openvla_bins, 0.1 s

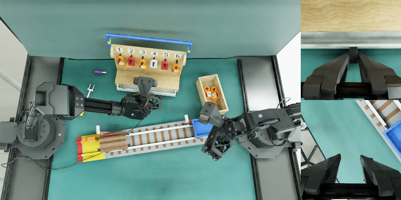R 191 160 830, -44 46 77, 48 -60 64, 32. L -22 -20 1078, 6 -32 95, 99 12 -2, 12. Camera 1035, 1 -33 -94

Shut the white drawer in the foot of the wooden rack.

128 128 128 128 128 128 117 128 126 129 129 128 128 27
